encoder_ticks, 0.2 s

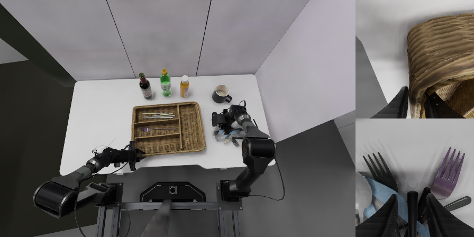R joints -2 112 -64 6 48 -94, 338 -303 40, -1 12 -99, 100 -6 -1, 29. L joints -21 81 -19 -68 28 -52, 175 140 68, 15 -52 -84, 99 7 13, 17. Camera 29 -39 1012, 35 -1 -94, -2 -100 1
2021,3323,1323,2119,2589,974,29,1804,2965,1827,1278,2368,1461,17

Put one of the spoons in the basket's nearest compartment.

2022,3330,1332,2118,2574,977,29,1804,2965,1827,1278,2368,1461,8
